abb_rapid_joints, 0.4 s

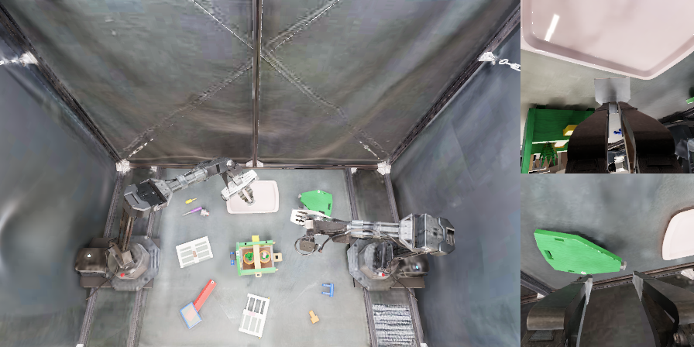R joints -13 -9 38 -34 58 -72, 172 -204 116, 48 -1 -88, 21 97 10, 40. L joints 41 29 -7 -33 65 -71, 230 17 86, -33 -40 -86, 59 -80 14, 7. Camera -208 8 1243, 44 -2 -90, 0 -100 3
T_ROB_R: MoveAbsJ [-13.1,-8.9,38.3,-33.8,57.6,-72.5], vmax, fine, tool0;
T_ROB_R: g_MoveTo 40.0;
T_ROB_L: MoveAbsJ [41.1,29.4,-6.9,-33.1,64.7,-71.1], vmax, fine, tool0;
T_ROB_L: g_MoveTo 6.9;

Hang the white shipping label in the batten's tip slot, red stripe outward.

T_ROB_R: MoveAbsJ [-9.3,-1.9,35.6,-52.4,53.1,-71.0], vmax, fine, tool0;
T_ROB_R: g_MoveTo 40.5;
T_ROB_L: MoveAbsJ [41.5,29.6,-7.9,-35.8,63.6,-69.6], vmax, fine, tool0;
T_ROB_L: g_MoveTo 0.0;
